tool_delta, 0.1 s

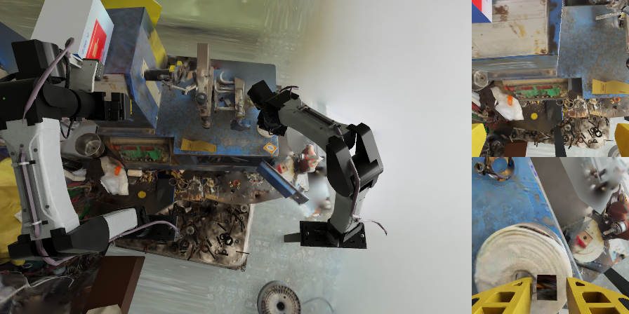R 136 819 394, 14 96 26, 91 -2 -41, 23. L -323 558 324, 5 88 47, 100 -2 -6, 94. Camera 1132, 1 95 32, 100 -1 0

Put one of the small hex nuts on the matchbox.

R509499478505504502500 L500500500
